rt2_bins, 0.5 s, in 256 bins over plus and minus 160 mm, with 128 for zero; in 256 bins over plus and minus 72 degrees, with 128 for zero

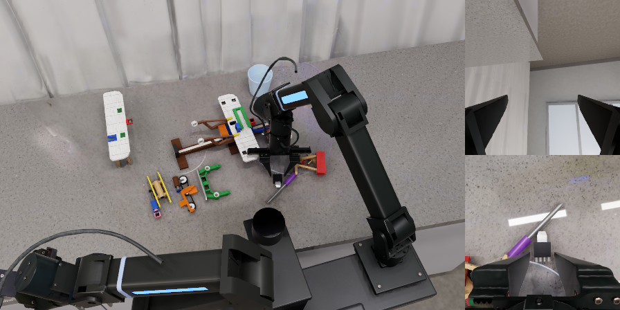R 331 -121 23, -34 10 -94, 27 96 0, 37. L 83 499 262, 23 72 -65, -95 31 1, 85. Camera -237 174 1146, 50 -14 -85, -28 -96 0

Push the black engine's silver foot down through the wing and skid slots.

0 128 128 133 128 128 128 255 128 128 128 128 128 128 0
